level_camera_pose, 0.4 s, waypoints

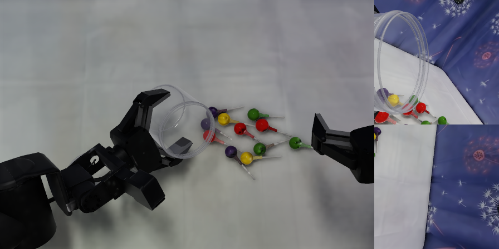R 234 626 214, -12 59 80, 98 -4 18, 107. L -11 762 249, 75 17 65, 34 73 -59, 99. Camera 862, 0 96 29, 100 0 0
R559657304488559580598496518107 L497691312575517565534573441099

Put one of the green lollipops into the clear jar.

R554664301480568571594494533038 L496692306568508573559555440079
